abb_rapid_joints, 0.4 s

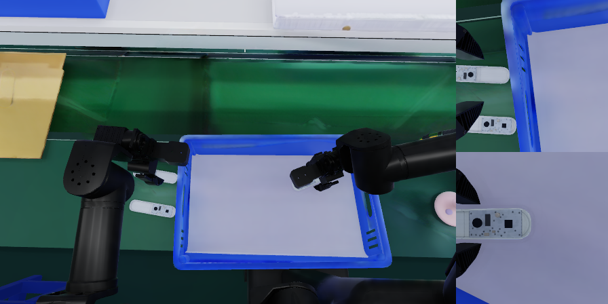R joints 87 -175 -73 -103 -41 68 42, 352 60 22, 0 0 -100, 92 40 -1, 47. L joints 44 78 50 -97 -3 -8 -91, 332 538 142, 1 -10 -99, -99 10 -2, 52. Camera 132 339 869, 34 1 -94, 3 -100 0
T_ROB_R: MoveAbsJ [86.7,-175.1,-72.9,-103.5,-41.4,68.3,41.9], vmax, fine, tool0;
T_ROB_R: g_MoveTo 46.9;
T_ROB_L: MoveAbsJ [44.5,77.9,50.3,-97.1,-2.6,-8.4,-90.5], vmax, fine, tool0;
T_ROB_L: g_MoveTo 52.1;

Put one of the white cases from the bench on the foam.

T_ROB_R: MoveAbsJ [86.9,-175.1,-73.2,-103.6,-40.7,68.6,42.2], vmax, fine, tool0;
T_ROB_R: g_MoveTo 47.8;
T_ROB_L: MoveAbsJ [50.8,89.7,38.1,-80.2,-3.1,-16.8,-71.3], vmax, fine, tool0;
T_ROB_L: g_MoveTo 55.4;
